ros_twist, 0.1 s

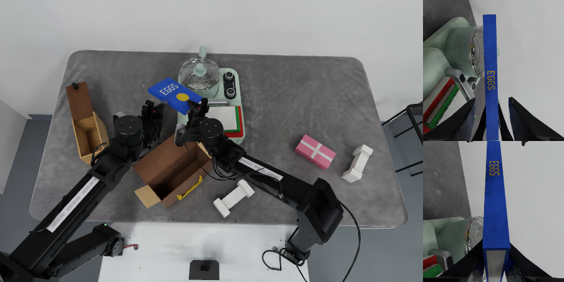R 416 60 252, 86 45 -24, 35 -18 92, 15. L 371 139 286, 87 -29 -39, 34 -20 92, 28. Camera 4 11 941, 39 -3 -92, 2 -100 4

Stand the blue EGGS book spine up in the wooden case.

right_twist: {linear: {x: 0.000, y: -0.003, z: 0.002}, angular: {x: 0.00, y: 0.00, z: 0.00}}
right_gripper: {position: 0.000}
left_twist: {linear: {x: 0.000, y: 0.000, z: 0.000}, angular: {x: 0.00, y: 0.00, z: 0.00}}
left_gripper: {position: 0.029}
